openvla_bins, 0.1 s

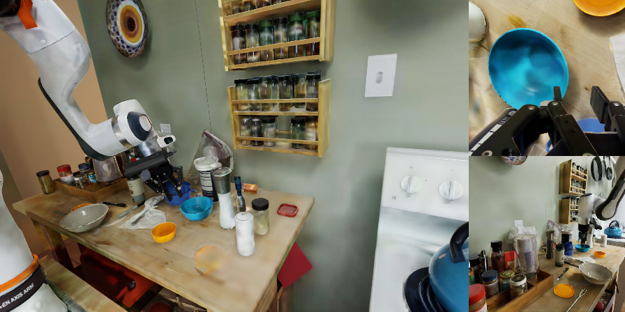R -207 136 850, 39 88 28, -92 35 17, 35. Camera 467, -9 -94 -32

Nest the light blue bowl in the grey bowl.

128 128 128 128 128 128 104
